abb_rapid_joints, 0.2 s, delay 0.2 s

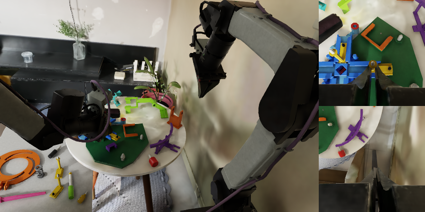R joints 2 78 85 -72 1 1, 270 -302 238, 42 0 -91, 1 -100 0, 1. L joints -46 104 41 42 3 -1, 318 -31 74, 62 -70 -35, -74 -67 3, 6. Camera -269 -20 560, 80 -24 -55, -21 -97 11
T_ROB_R: MoveAbsJ [2.2,77.8,85.0,-72.4,1.0,1.5], vmax, fine, tool0;
T_ROB_R: g_MoveTo 1.1;
T_ROB_L: MoveAbsJ [-46.0,103.9,41.4,41.8,2.6,-0.9], vmax, fine, tool0;
T_ROB_L: g_MoveTo 5.7;

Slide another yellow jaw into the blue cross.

T_ROB_R: g_MoveTo 2.0;
T_ROB_L: MoveAbsJ [-43.6,103.9,42.0,41.2,2.7,1.9], vmax, fine, tool0;
T_ROB_L: g_MoveTo 0.0;
